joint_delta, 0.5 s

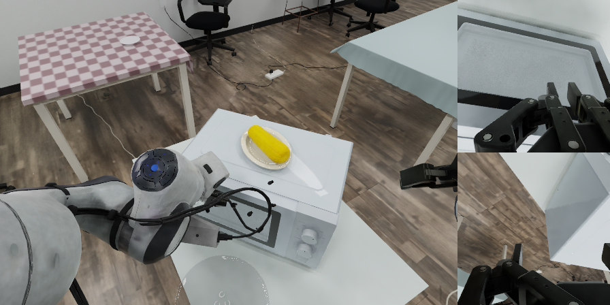R joints -4 -63 -8 -160 -4 125 -7, 346 -336 407, 47 -1 -88, 4 100 1, 88. L joints -12 -21 -12 -163 3 170 -18, 433 98 225, 45 -12 -88, 17 98 -4, 19. Camera 11 13 826, 71 4 -70, 3 -100 -3

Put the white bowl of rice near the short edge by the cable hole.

L445497654506432449632499
